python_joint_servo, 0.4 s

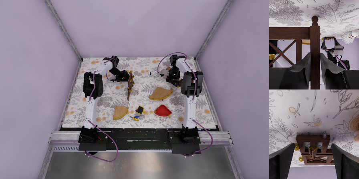R joints 3 141 120 -72 3 -72, 453 -327 20, -4 -6 -100, 96 -27 -2, 76. L joints -13 139 118 -68 40 -92, 431 65 80, -13 -63 -77, 98 -21 0, 18. Camera -121 10 858, 51 2 -86, 1 -100 -2
right.servo_j([0.044, 2.453, 2.095, -1.262, 0.053, -1.250])
right.gripper.move(0.076)
left.servo_j([-0.234, 2.431, 2.066, -1.189, 0.692, -1.598])
left.gripper.move(0.018)

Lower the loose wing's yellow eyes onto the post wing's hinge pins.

right.servo_j([0.044, 2.454, 2.094, -1.261, 0.054, -1.247])
right.gripper.move(0.035)
left.gripper.move(0.000)
